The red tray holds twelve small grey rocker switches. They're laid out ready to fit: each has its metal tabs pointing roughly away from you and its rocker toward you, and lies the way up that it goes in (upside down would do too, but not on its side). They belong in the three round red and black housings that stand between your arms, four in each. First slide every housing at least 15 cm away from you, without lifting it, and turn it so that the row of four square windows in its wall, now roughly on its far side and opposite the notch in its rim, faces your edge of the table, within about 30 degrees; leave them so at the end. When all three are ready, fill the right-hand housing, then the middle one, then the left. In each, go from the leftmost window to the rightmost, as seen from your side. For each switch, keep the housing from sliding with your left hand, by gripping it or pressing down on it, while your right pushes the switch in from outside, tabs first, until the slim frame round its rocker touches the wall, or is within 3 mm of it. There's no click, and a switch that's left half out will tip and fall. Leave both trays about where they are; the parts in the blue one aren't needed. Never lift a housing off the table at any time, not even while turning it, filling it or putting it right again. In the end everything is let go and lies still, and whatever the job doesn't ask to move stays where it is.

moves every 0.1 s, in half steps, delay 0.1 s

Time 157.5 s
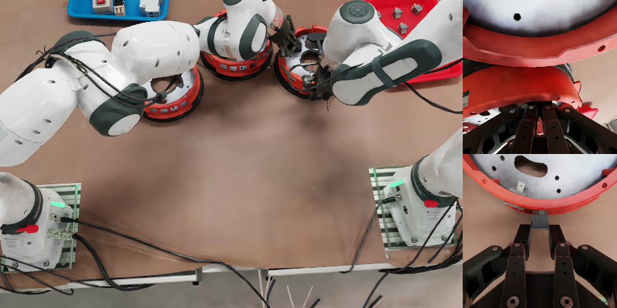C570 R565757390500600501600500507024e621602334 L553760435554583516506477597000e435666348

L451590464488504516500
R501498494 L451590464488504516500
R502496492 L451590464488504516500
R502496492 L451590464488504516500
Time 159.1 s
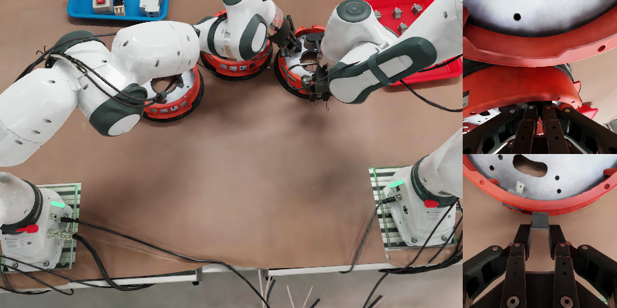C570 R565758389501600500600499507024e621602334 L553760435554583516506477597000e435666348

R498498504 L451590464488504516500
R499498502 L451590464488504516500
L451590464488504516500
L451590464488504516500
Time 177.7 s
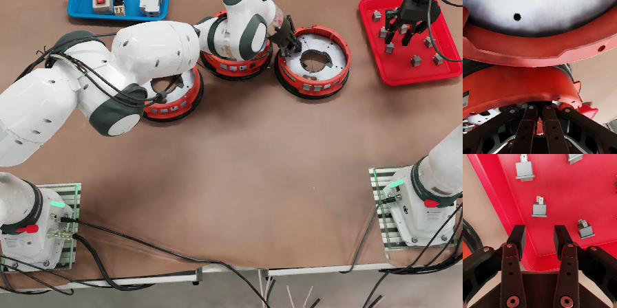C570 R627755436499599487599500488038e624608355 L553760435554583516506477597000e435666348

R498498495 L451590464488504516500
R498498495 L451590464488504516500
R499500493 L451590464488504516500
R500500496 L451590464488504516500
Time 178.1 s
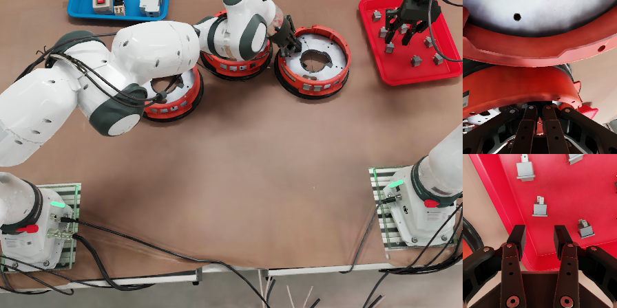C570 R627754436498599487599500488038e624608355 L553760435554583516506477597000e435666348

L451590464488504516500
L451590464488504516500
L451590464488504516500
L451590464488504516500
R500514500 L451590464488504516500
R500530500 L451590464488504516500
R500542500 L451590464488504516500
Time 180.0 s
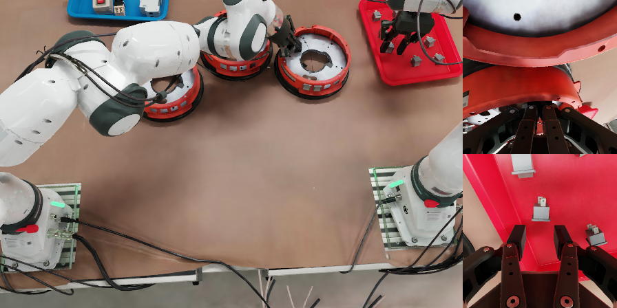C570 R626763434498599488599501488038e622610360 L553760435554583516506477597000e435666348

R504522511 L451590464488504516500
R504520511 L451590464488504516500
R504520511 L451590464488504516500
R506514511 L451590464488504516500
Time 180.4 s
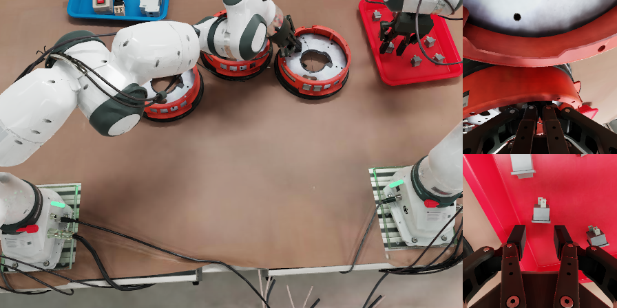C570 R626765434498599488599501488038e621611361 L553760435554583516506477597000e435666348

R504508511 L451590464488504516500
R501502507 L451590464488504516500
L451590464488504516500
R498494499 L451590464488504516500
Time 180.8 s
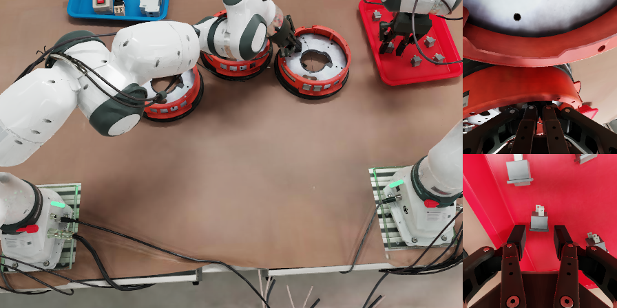C570 R627767436499599487599500488038e620612363 L553760435554583516506477597000e435666348

R498494495 L451590464488504516500
R498494495 L451590464488504516500
R498494495 L451590464488504516500
R498494495 L451590464488504516500
R498494495 L451590464488504516500
R498494495 L451590464488504516500
R498494495 L451590464488504516500
R498494495 L451590464488504516500
R498494495 L451590464488504516500
R498494495 L451590464488504516500
R499496493 L451590464488504516500
R501498494 L451590464488504516500
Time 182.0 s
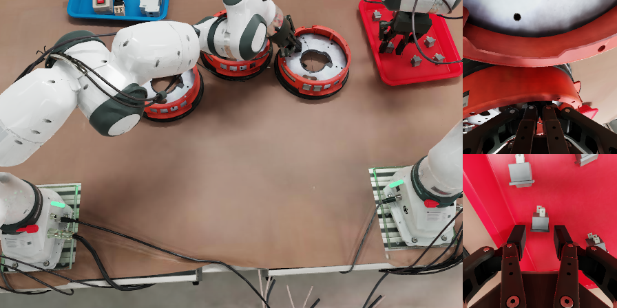C570 R626766436498599487599500488038e620612363 L553760435554583516506477597000e435666348

R501500494 L451590464488504516500
R502500496 L451590464488504516500
R501500498498500499462 L451590464488504516500
R499500502500500500462 L451590464488504516500
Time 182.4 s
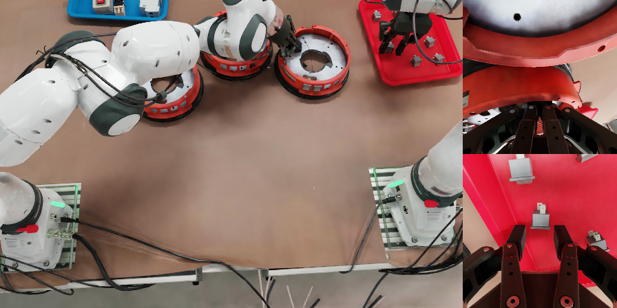C570 R626766435498599487599500488037e621612362 L553760435554583516506477597000e435666348

R501500503500500500463 L451590464488504516500
R500500504501500498479 L451590464488504516500
R500500504501500498493 L451590464488504516500
L451590464488504516500
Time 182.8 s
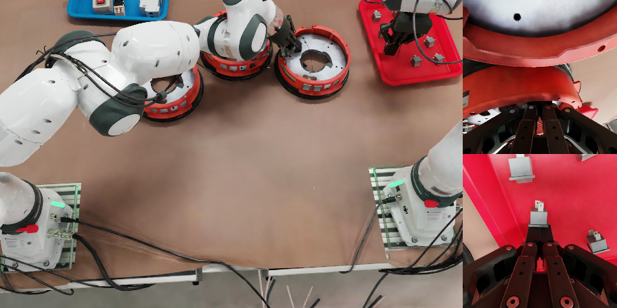C570 R626766435498599487599500488000e621612362 L553760435554583516506477597000e435666348

L451590464488504516500
L451590464488504516500
L451590464488504516500
L451590464488504516500
L451590464488504516500
L451590464488504516500
R503500504 L451590464488504516500
R503500504 L451590464488504516500
R503500504 L451590464488504516500
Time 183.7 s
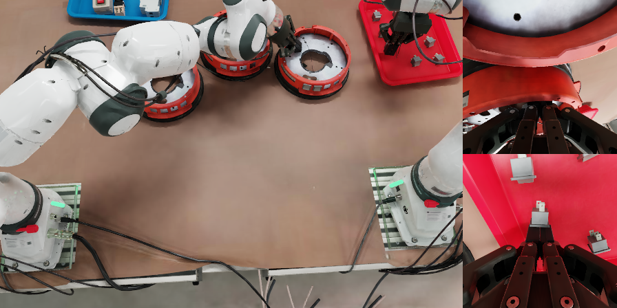C570 R626766435498599487599500488000e620612362 L553760435554583516506477597000e435666348

L451590464488504516500
L451590464488504516500
L451590464488504516500
L451590464488504516500
L451590464488504516500
L451590464488504516500
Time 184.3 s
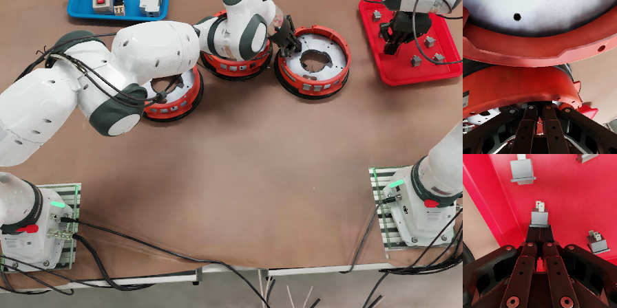C570 R626766435499599487599500488000e620612362 L553760435554583516506477597000e435666348

L451590464488504516500
R503502499500500500538 L451590464488504516500
R501502498500500500538 L451590464488504516500
R501502498500500500537 L451590464488504516500
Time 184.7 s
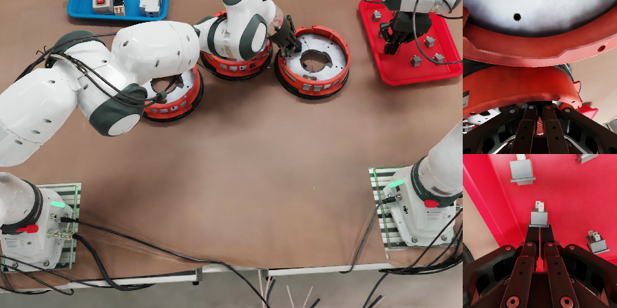C570 R626766436499599487599500488014e620612362 L553760435554583516506477597000e435666348

R500502500500500500525 L451590464488504516500
R501502498500500500512 L451590464488504516500
L451590464488504516500
L451590464488504516500
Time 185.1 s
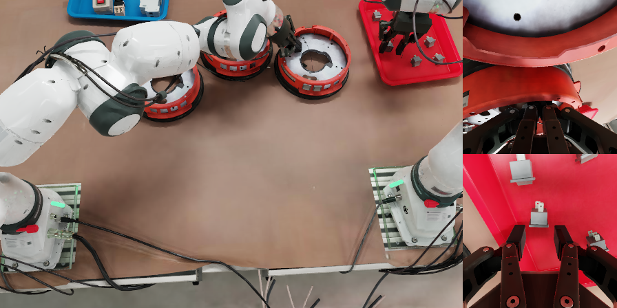C570 R626766435499599487599500488038e621612362 L553760435554583516506477597000e435666348

L451590464488504516500
L451590464488504516500
L451590464488504516500
L451590464488504516500
L451590464488504516500
L451590464488504516500
R500490500 L451590464488504516500
R500476500 L451590464488504516500
R500460500 L451590464488504516500
R497446496 L451590464488504516500
R493428488 L451590464488504516500
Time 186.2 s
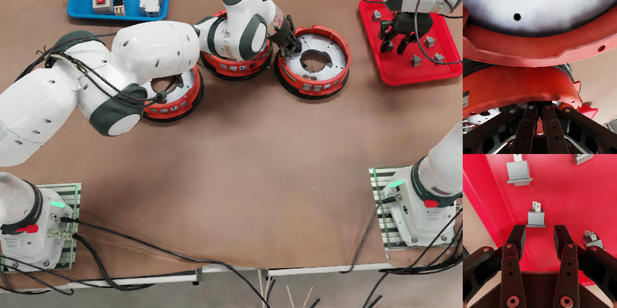C570 R628764436500599488599498489038e621611360 L553760435554583516506477597000e435666348

R490416475 L451590464488504516500
R488408465 L451590464488504516500
R488408459 L451590464488504516500
R487410456497500505500 L451590464488504516500
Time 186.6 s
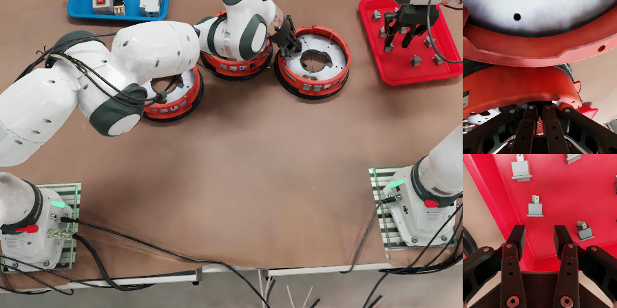C570 R628754435501599488599498489038e625607353 L553760435554583516506477597000e435666348

R487412456 L451590464488504516500
R488436464 L451590464488504516500
R490456473 L451590464488504516500
R492476479 L451590464488504516500
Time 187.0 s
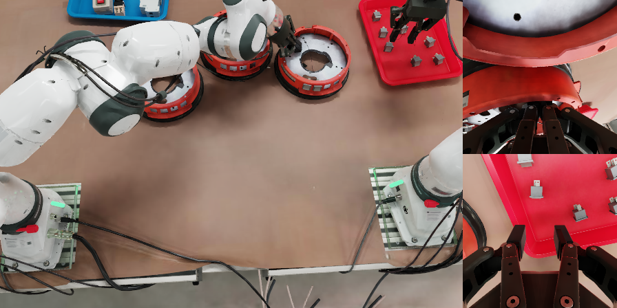C570 R627745431499599489599500489038e630604345 L553760435554583516506477597000e435666348

R494488484 L451590464488504516500
R495490487 L451590464488504516500
R496490489 L451590464488504516500
R497488492 L451590464488504516500
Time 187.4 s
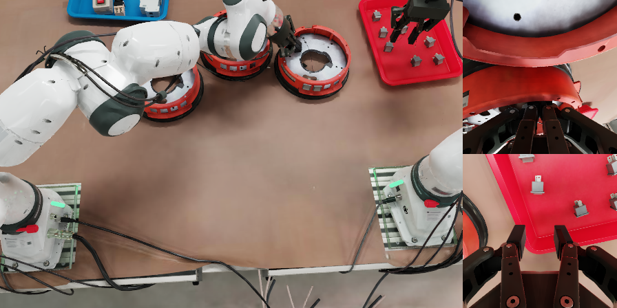C570 R626744430499599488599500489038e631604343 L553760435554583516506477597000e435666348

R497488496 L451590464488504516500
R498490499 L451590464488504516500
R500494500 L451590464488504516500
L451590464488504516500
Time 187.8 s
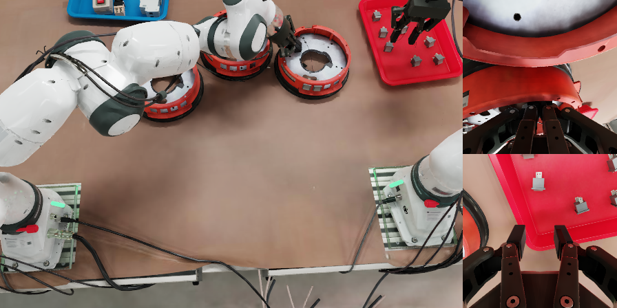C570 R626743429498599487599500489038e631603342 L553760435554583516506477597000e435666348

L451590464488504516500
L451590464488504516500
L451590464488504516500
R500518509 L451590464488504516500
R500532518 L451590464488504516500
R502544525500498500500 L451590464488504516500
R501552531500496500500 L451590464488504516500
R500554538 L451590464488504516500
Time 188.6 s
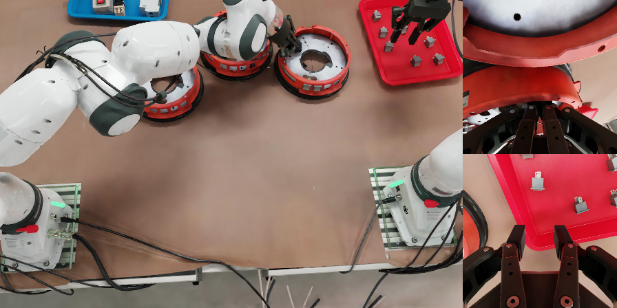C570 R627745430500599487599499489038e630604344 L553760435554583516506477597000e435666348

R497548539 L451590464488504516500
R495542539 L451590464488504516500
R494538537 L451590464488504516500
R492536536 L451590464488504516500
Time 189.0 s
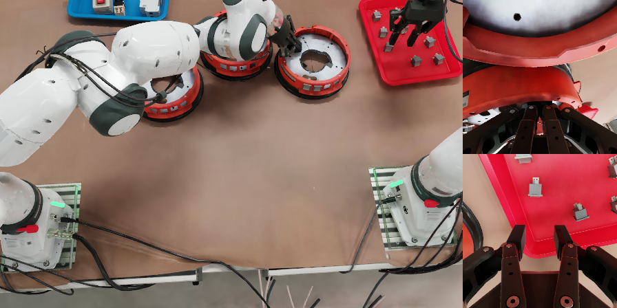C570 R627749431500599486599498490038e628605348 L553760435554583516506477597000e435666348

R492536536500496504500 L451590464488504516500
R492536536 L451590464488504516500
R493536534 L451590464488504516500
R492532532 L451590464488504516500
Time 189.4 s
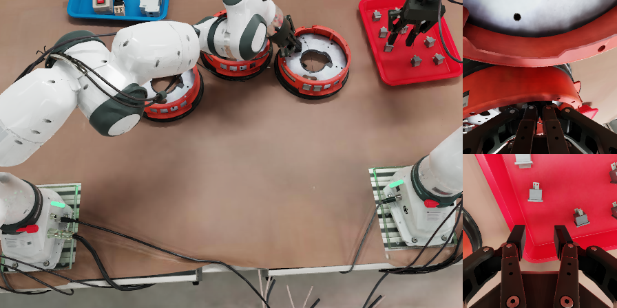C570 R627751433501599486600498491038e627606351 L553760435554583516506477597000e435666348

R492528527 L451590464488504516500
R491524524 L451590464488504516500
R489520524 L451590464488504516500
R489520524505500504500 L451590464488504516500
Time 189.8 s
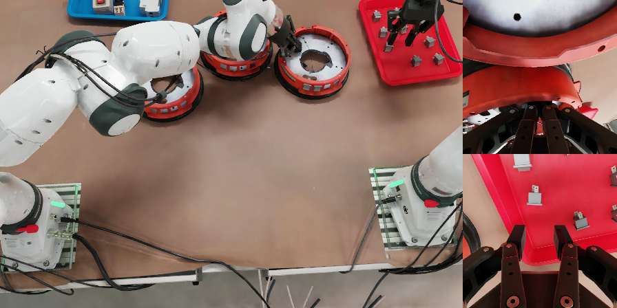C570 R628752433501599485600498491038e625607352 L553760435554583516506477597000e435666348

R489520524505500504500 L451590464488504516500
R491520518 L451590464488504516500
R497516512 L451590464488504516500
R498510508 L451590464488504516500
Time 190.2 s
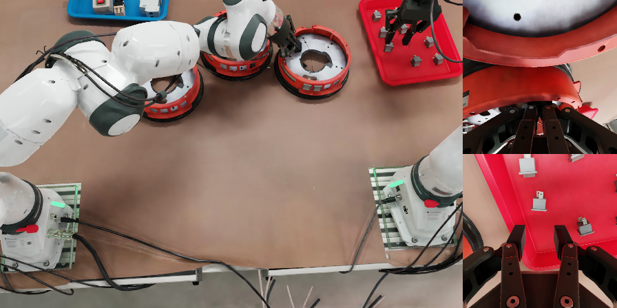C570 R626754436499599487600499491038e624608354 L553760435554583516506477597000e435666348

R500502504 L451590464488504516500
L451590464488504516500
R501494498 L451590464488504516500
R502494496 L451590464488504516500
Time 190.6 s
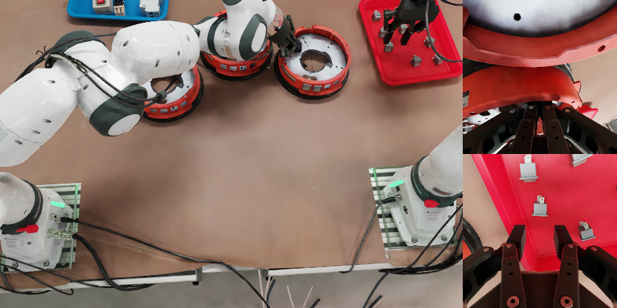C570 R626755437500599487600499491038e623608356 L553760435554583516506477597000e435666348

R500494496 L451590464488504516500
R500494496 L451590464488504516500
R498494495 L451590464488504516500
R498494495 L451590464488504516500
